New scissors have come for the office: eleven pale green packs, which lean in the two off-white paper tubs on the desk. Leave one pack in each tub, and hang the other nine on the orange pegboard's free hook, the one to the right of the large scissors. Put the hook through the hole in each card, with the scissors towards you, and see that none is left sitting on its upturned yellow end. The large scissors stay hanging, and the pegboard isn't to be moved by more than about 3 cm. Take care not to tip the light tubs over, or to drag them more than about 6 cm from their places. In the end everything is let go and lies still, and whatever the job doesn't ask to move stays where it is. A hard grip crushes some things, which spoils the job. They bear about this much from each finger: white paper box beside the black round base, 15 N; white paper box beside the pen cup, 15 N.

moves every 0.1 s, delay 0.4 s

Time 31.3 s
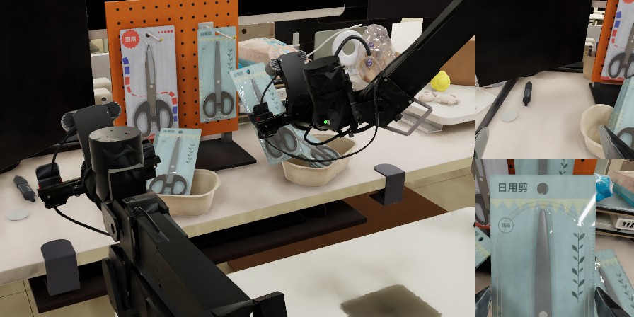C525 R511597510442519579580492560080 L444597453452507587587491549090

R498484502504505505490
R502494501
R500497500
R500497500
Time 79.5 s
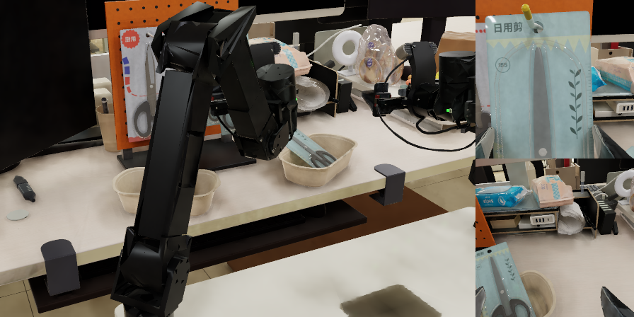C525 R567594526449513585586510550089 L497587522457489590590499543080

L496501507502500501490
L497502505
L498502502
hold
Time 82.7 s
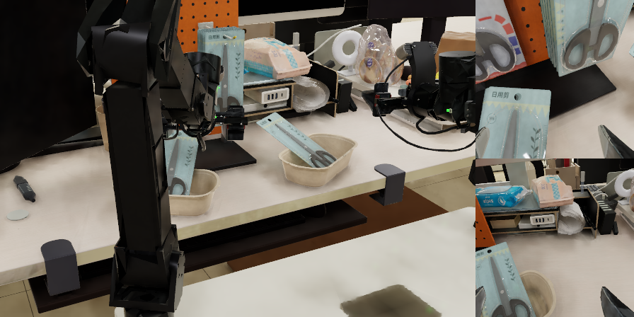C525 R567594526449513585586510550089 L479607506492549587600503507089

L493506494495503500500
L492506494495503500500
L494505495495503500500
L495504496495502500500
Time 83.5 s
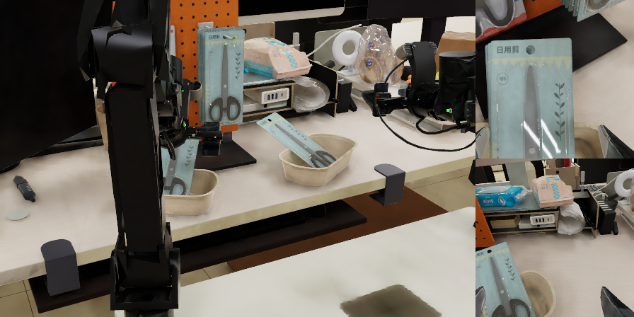C525 R567594526449513585586510550089 L472615500503566575600500496089

L499502499
hold
hold
hold
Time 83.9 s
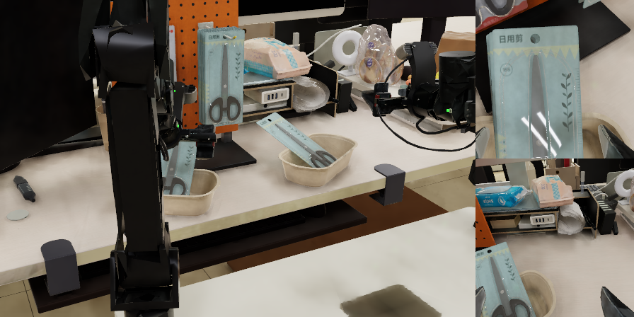C525 R567594526449513585586510550089 L470616499505569572600499494089

L498503501
L497506503
L497507504
L497505505
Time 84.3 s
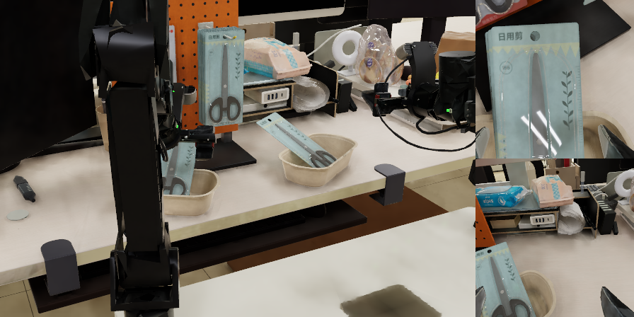C525 R567594526449513585586510550089 L470616498505570572600499494089

L498504504
L499505504
L500504503
L500503501
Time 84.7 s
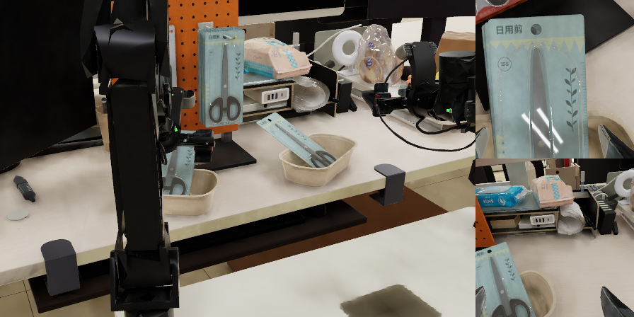C525 R567594526449513585586510550089 L470619499505571570600499494089

hold
hold
hold
hold
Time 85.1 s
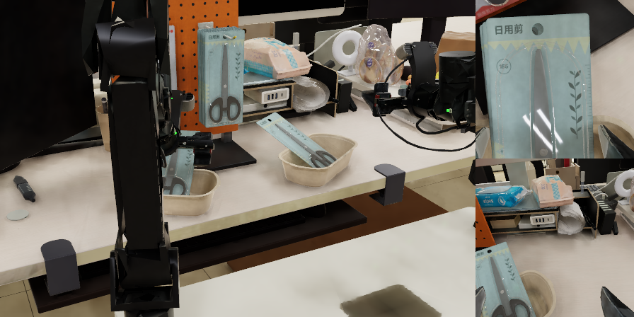C525 R567594526449513585586510550089 L469620500505570571600499494089

L500501500500500500480
L500500500500500500480
L500500500500500500488
L500500500500500500490
L500500500500500500490
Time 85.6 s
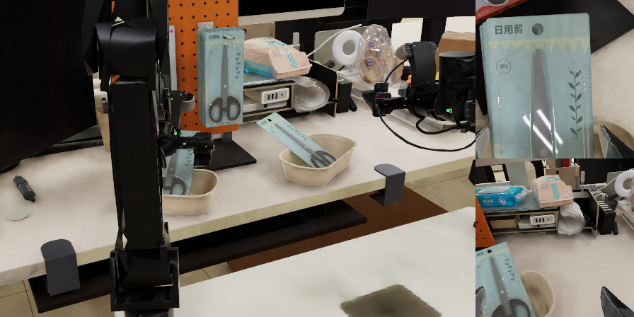C525 R567594526449513585586510550089 L469620500505570571600499494089

L500500500500500500490
L501485501503498501490
L501470501507496501490
L506463500511493502490
L510465499513491502490
L517473495515490501490
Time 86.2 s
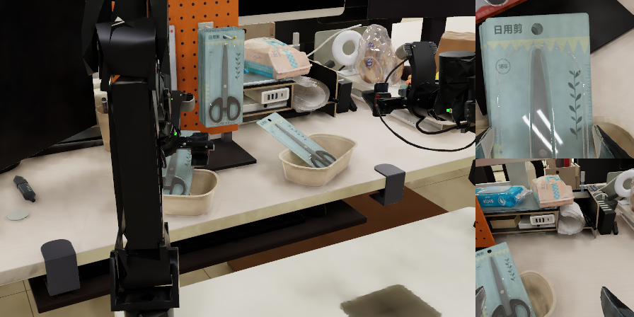C525 R567594526449513585586510550089 L469620500505570571600499494080

L519475494517488501490
L522476495519488502490
L523475497520487502490
L524476502520487501490
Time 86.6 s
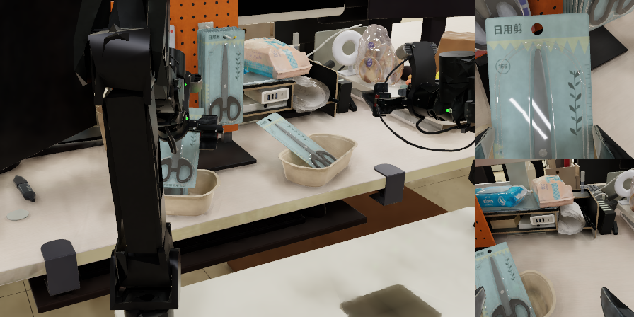C525 R567594526449513585586510550089 L473609499498561580600503500080

L526476505521486501490
L528478508521486501490
L529478510520486501490
L526473513520487501490
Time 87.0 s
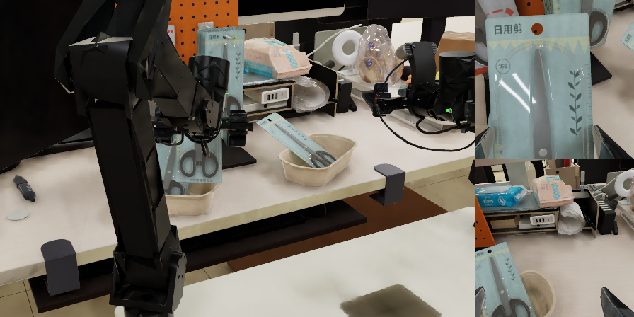C525 R567594526449513585586510550089 L484603498486543589599507512080

L524469514521487501490
L518464516521487501490
L514460518520487501490
L506470512513491500490
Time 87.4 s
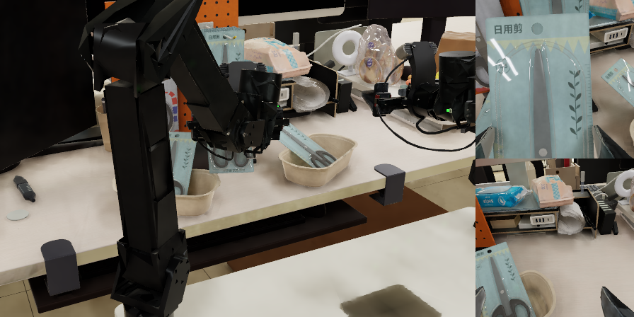C525 R567594526449513585586510550089 L496597501472521594596506527080

L500485503506496500490
L499495499
L500498500
hold
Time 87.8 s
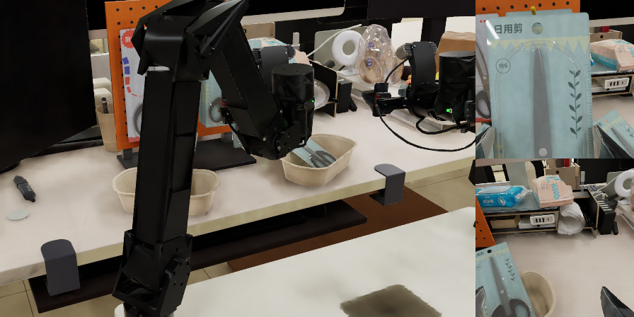C525 R567594526449513585586510550089 L503588508460500592592502540080

hold
hold
hold
L497500505
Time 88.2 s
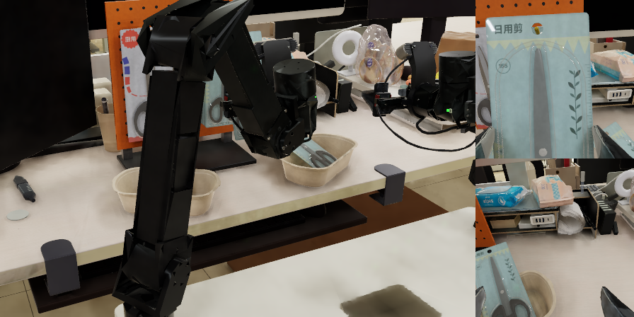C525 R567594526449513585586510550089 L503584508457495590590500543080

L494501510
L494502511
L495503511
L497504510
L497505510
L497506510
L496506511
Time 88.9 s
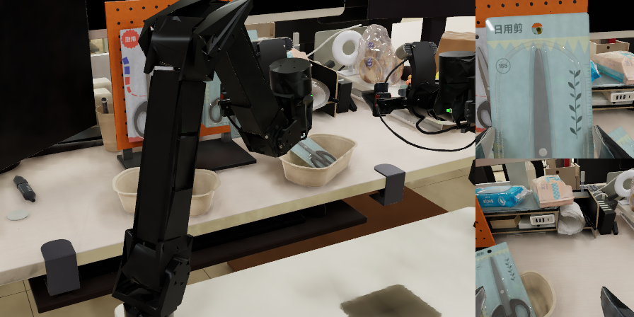C525 R567594526449513585586510550089 L501584511456495590590500544080

L494504515502501500490
L494503517504501501490
L494501515505501502490
L497501509503501502490
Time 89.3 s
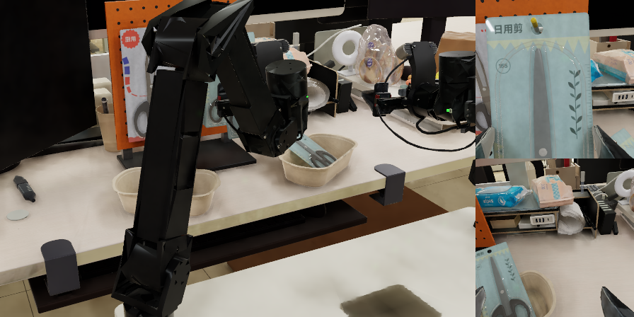C525 R567594526449513585586510550089 L500586514457495590590501543080

L497501507502500502490
L497501508502500501490
L496501509502501501490
L496501508502501502490
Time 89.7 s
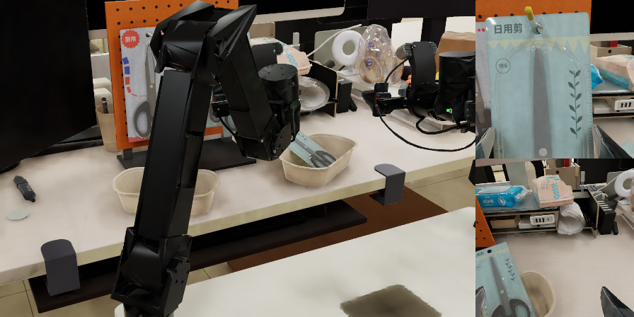C525 R567594526449513585586510550089 L498587519457490590590499543080

L497501508502501502490
L497501508502501502490
L498501506
L499500503
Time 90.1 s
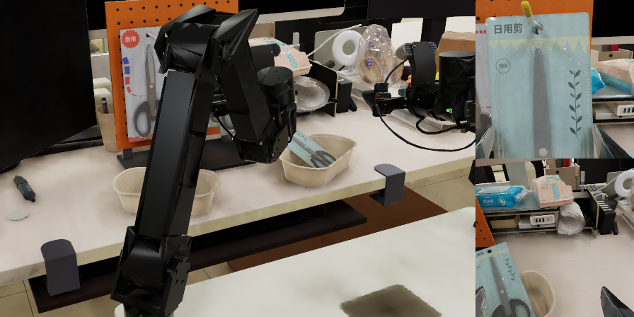C525 R567594526449513585586510550089 L496587522457487589590499543080

hold
hold
hold
L501500500500500500514
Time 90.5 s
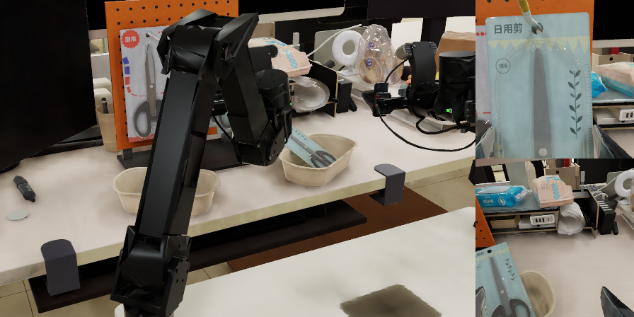C525 R567594526449513585586510550089 L495587524457485589590499543080

L501501500500500500510
L502502491499501500508
L504504483497502500500
L500506481493504498500
L495508484489505497500
